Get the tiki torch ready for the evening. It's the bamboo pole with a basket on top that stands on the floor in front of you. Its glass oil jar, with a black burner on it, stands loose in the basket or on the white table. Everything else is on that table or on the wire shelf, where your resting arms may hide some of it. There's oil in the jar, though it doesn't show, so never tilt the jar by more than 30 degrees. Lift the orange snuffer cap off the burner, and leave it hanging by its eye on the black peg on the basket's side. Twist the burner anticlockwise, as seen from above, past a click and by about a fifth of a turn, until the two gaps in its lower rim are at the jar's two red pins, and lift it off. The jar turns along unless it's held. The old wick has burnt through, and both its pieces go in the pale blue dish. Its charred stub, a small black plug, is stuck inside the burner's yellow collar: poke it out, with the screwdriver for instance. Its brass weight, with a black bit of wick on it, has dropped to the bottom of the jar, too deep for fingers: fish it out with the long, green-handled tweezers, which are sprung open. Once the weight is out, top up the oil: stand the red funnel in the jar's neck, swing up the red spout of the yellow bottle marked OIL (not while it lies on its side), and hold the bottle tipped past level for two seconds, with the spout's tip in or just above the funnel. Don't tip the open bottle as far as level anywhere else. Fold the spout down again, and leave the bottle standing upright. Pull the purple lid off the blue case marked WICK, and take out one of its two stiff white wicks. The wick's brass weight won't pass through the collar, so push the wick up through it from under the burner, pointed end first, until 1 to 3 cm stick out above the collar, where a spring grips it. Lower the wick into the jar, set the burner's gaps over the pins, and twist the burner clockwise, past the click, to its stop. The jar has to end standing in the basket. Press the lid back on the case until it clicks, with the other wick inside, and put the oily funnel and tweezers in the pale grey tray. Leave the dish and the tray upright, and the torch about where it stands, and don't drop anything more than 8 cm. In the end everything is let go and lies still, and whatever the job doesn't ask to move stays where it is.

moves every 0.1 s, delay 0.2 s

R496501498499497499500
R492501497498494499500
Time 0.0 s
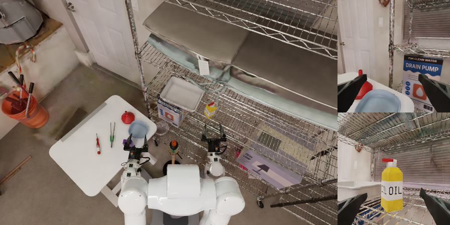C561 R563771382499469595600498501088e551789242 L450788372510504599599498490088e459779229

R486502494497490497500
R481503492496486496500
R477507491495483495465
R475508492495482495465
R474511491494482495477
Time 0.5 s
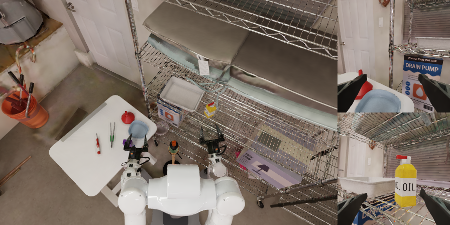C561 R557772380484474595599496515088e556788240 L450788372510504599599498490088e459779229

R473513490494482495495
R472517490494483495500
R473521492494485494500
R482516495496490496500
R484519496495491496500
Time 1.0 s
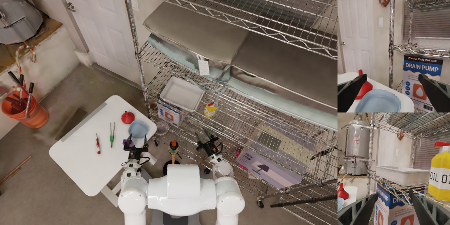C561 R542779375452486587588491547053e570788240 L450788372510504599599498490088e459779229

R480527496493489495500
R481526496494490495500
R483527497494491495500
R482530496492490495500
R483530496492490495500
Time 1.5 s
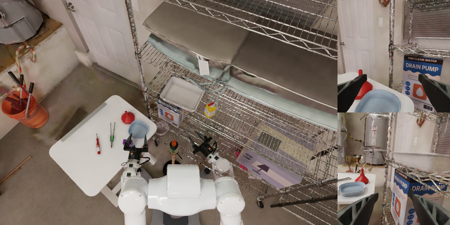C561 R532790373436499577577490564053e577789244 L450788372510504599599498490088e459779229

R484530495493491494500
R483533494492491494500
R483532493492491495500
R486528494493492496500
R489523494494493496500
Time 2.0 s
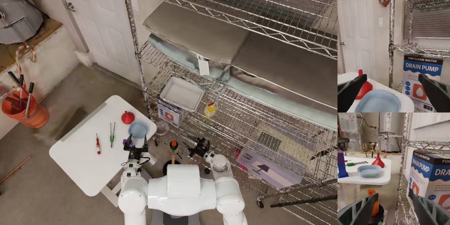C561 R522806370424517562562493578053e583790252 L450788372510504599599498490088e459779229

R492519495496494496500
R493515496497496497500
R495512497497497498500
R496508498498498499500
R498507499498498499500
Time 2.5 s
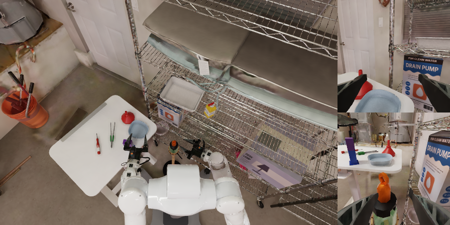C561 R518816367419526553554497584053e585791256 L450788372510504599599498490088e459779229

R497507498498498499500
R497507499498498498500
R497508498498498498500
R497507498498498499500
R498506498
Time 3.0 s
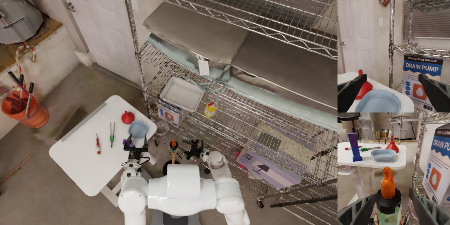C561 R515819366418529549551499586053e586792259 L450788372510504599599498490088e459779229

R500503500
hold
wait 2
R496502501500501499500
R491503501500502499500
R484504503500504500500
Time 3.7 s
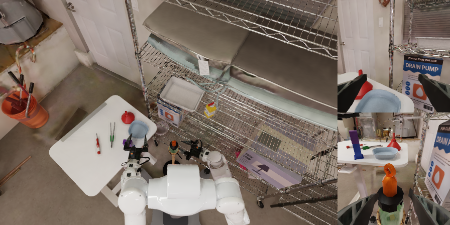C561 R515821366417531547550500587053e585792259 L450788372510504599599498490088e459779229

R482504505500504501500
R485503503
R490504505
R492504506500501500500
R492503505
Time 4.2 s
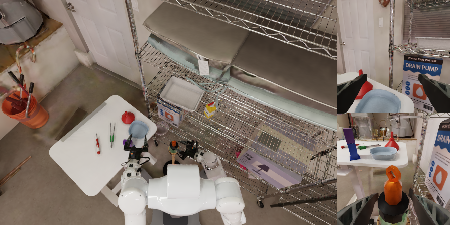C561 R508823368420531551553500585053e581794260 L450788372510504599599498490088e459779229

R493503504
R494502504
R494502504
R494502504
R495502503
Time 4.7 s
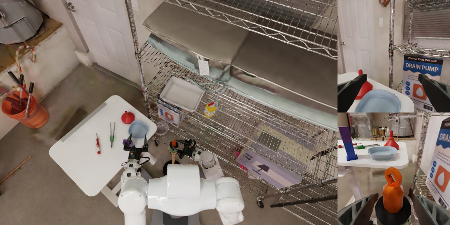C561 R505825370420531551554500584053e579795262 L450788372510504599599498490088e459779229

R498502502500501500460
R499501501500501500460
R500500500500500500461
R500500500500500500472
R500500500500500500472
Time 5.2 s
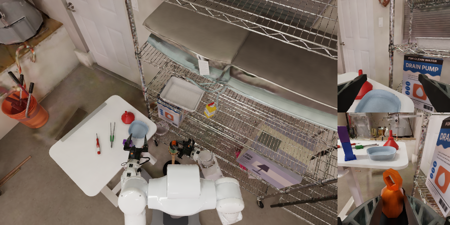C561 R503825371420531552554499584030e578795263 L450788372510504599599498490088e459779229

R500500500500500500472
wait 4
R500494500
R499487500
R504479496500499501490
R510475493499497501490
R519486486498494502490
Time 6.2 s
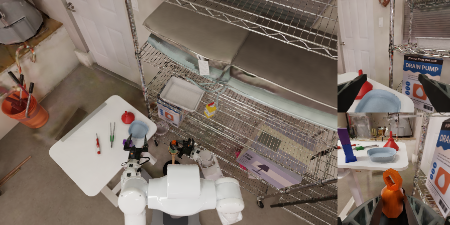C561 R503822371420531551554500584030e578795263 L450788372510504599599498490088e459779229

R525497481498491503490
R519504487498495501490
R516513490499496501490
R516520484498493502490
R521527483497493501490
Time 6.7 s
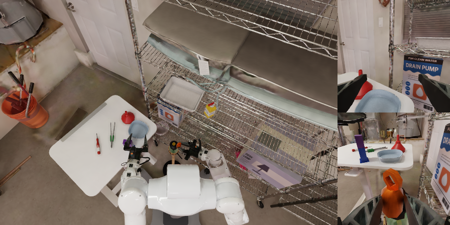C561 R511818364415530543546504589030e585793261 L450788372510504599599498490088e459779229

R517527483498493502490
R515529482498494502490
R515531482497494502490
R514530482498494502490
R514530483499494501490
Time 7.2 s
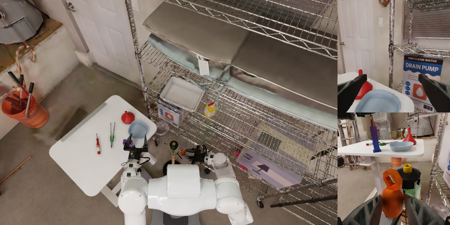C561 R519830355409527531534508594030e590791261 L450788372510504599599498490088e459779229

R514529482499495501490
R511532486500495500490
R508534489501494499490
R506531493502494499490
R503519496
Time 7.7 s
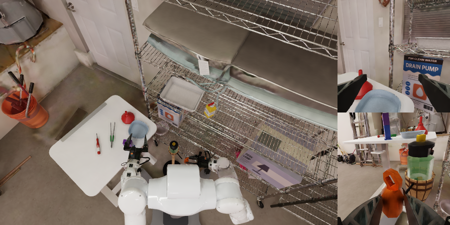C561 R525847346405526519522509597030e591791264 L450788372510504599599498490088e459779229

R498515499501498499490
R495515501502497498490
R494515501502497498490e500501512
R496512501502498498490e501500510
R498510501502498498490
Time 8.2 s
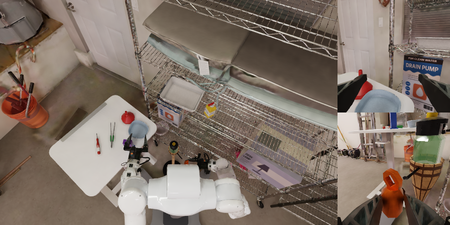C561 R525857344405528514516506599030e589793271 L450788372510504599599498490088e459779229

R498506501
R496504502
R495504502502499499490
R494504503503499498490
R493504503
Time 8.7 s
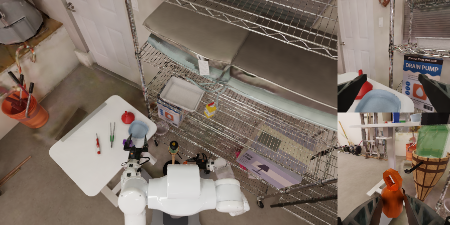C561 R524861344405530512514503599030e588793274 L450788372510504599599498490088e459779229

R494502502501499499490
R497501501
hold
hold
hold
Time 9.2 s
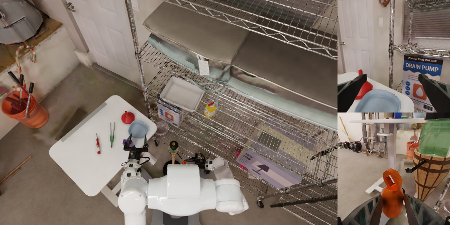C561 R522863345406532511512501599030e587794275 L450788372510504599599498490088e459779229

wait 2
R498499504
R497499506501499500490
R495499510
R493500511501499500490
R492501511
R493503509
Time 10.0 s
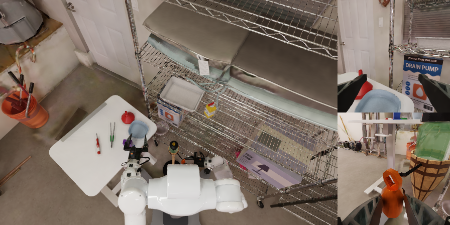C561 R520862349406532511511499599030e586794278 L450788372510504599599498490088e459779229

R495503507
R496503505
R496504504
R495504505
R496503504
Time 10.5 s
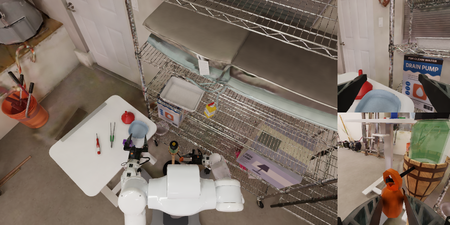C561 R518863352406532511511499599030e584795282 L450788372510504599599498490088e459779229

R497503504
R498503503
R499502502
hold
hold
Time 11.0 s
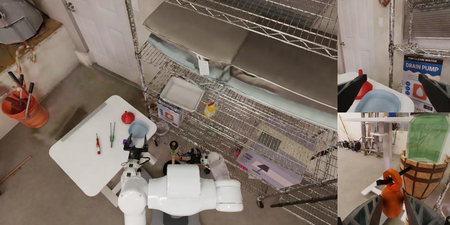C561 R516864355406532511511499599030e582795285 L450788372510504599599498490088e459779229

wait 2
R500500500500500500516 L502500500500503502500
R500500500500500500516 L504500500500505503500
R500500500500500500513 L505501501500509506500
L508501502500513508500
R513496499 L509500502500515510500
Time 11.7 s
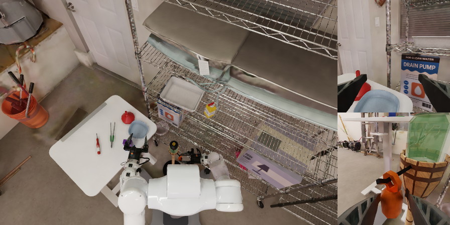C561 R516864355406532511511499599042e582795285 L451788372514504599599500486088e457779229

R526491498 L510500502501516511500
R534490497 L510500502501517511500
R532489496 L509501502500516511500
R519494498 L510501502500516511500
R507498500 L511500501500517511500
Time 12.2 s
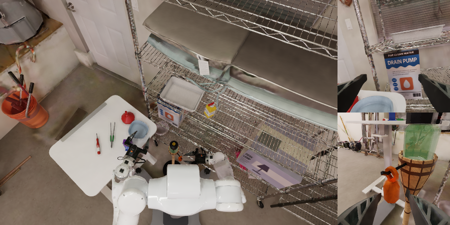C561 R525861354406531511511499599044e586794283 L458789372542509590589518457088e440779235

L510500501500516511490
Re507497503 L510500502501516511490
Re508496503 L511500502500516511494
L511501501500516511500
L512501500500517511500
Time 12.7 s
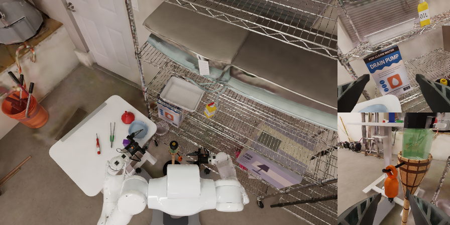C561 R528860354406531511511499599044e590792283 L464789372564519575567534434079e425777244

L512501501500517511500
L512501501500516511500
L512501500500516510500
L512502501500517511500
L512503501500517511500
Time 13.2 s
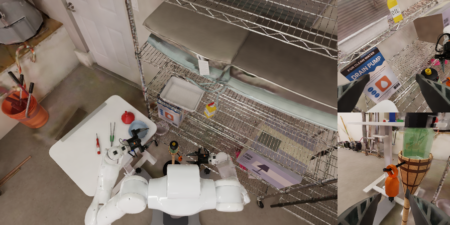C561 R528860353406532511511499599044e590792283 L469790372577532556540543419079e412774257

L512503501500516511500
L512505502500516511500
Re505497503 L512506502501517511500
Re505497503 L512508503501517511500
L512509503500516510500
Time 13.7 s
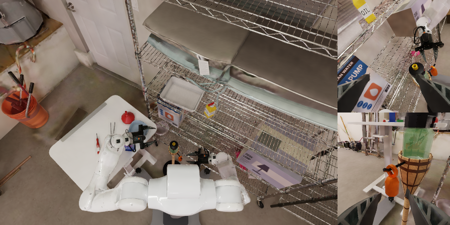C561 R528860353406532511511499599044e591792283 L476791372583547531506548412079e404769275

L512510504500516510500
L513511504501517510500
L514511504501517510500e505491539
L514511504501517510500e505487539
L511512503500517510500
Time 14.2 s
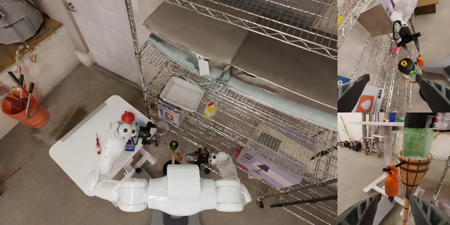C561 R528860354406532511511499599044e592791283 L482797373578562507470547417079e406768294

L513513503500517510500
L514513503501516510500
L514512503501516510500e514486534
L513512503501517510500e511478535
L512512503501517510500
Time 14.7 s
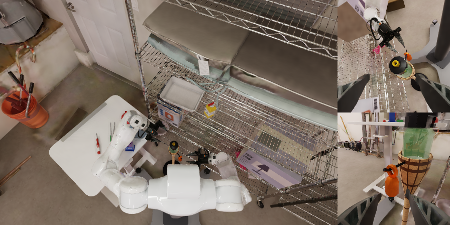C561 R528860353406532511511499599044e592791283 L490804374562577484436538434079e414765314

L513513501500517510500
L513512501501517510500e518472533
L511512502501517511500
R497493499501500503500 L511512502501517511500
R493487498502501506500 L512512501501517511500
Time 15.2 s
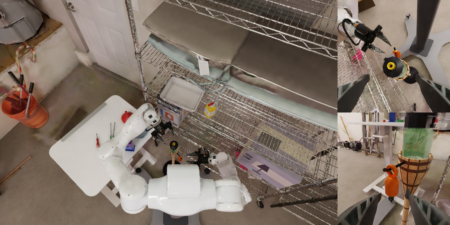C561 R528860353406532511511499599044e592791283 L496810374540586469413526458079e422753331

R489478501501503509540 L510511502501515510500
R486471504501503510540 L509510501501514509500
R487475504501502508531e502499495 L506508501501510507500
R490483509500503505512 L505506501500508506500
R493489512499504503500 L504505501500507505500e518485510
